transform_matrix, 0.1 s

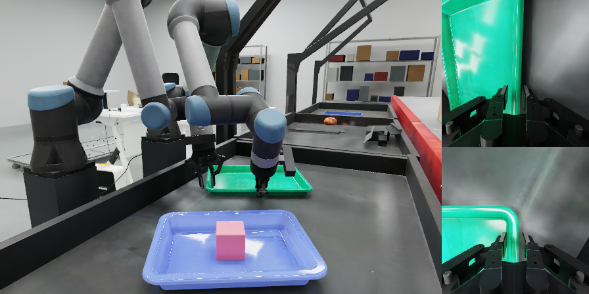R 357 6 34, 17 -11 -98, -89 -45 -10, 24. L 525 35 28, -26 51 -82, 36 -73 -58, 23. Camera 810 -800 370, -44 87 -23, 89 45 0
right matrix: 0.426 -0.888 0.172 0.357 -0.887 -0.447 -0.113 0.006 0.177 -0.105 -0.979 0.034; gripper: 0.024
left matrix: 0.895 0.364 -0.260 0.525 0.447 -0.732 0.515 0.035 -0.003 -0.577 -0.817 0.028; gripper: 0.023

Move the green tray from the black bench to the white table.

right matrix: 0.424 -0.889 0.172 0.357 -0.889 -0.445 -0.112 0.005 0.176 -0.105 -0.979 0.035; gripper: 0.022
left matrix: 0.895 0.363 -0.260 0.525 0.447 -0.731 0.516 0.035 -0.003 -0.578 -0.816 0.028; gripper: 0.021
